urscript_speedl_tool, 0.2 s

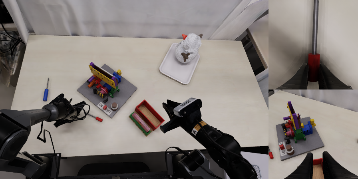R 179 550 196, -46 53 71, 84 -1 55, 13. L -219 842 226, -11 98 16, 72 -4 70, 13. Camera 859, 10 91 41, 99 -11 0

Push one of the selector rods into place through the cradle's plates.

speedl(in_tool([0.048, 0.009, 0.088, -0.08, 0.14, -0.45]), a=5) # right
rq_move(225) # right
speedl(in_tool([0.027, 0.028, -0.105, -0.05, 0.03, 0.32]), a=5) # left
rq_move(255) # left
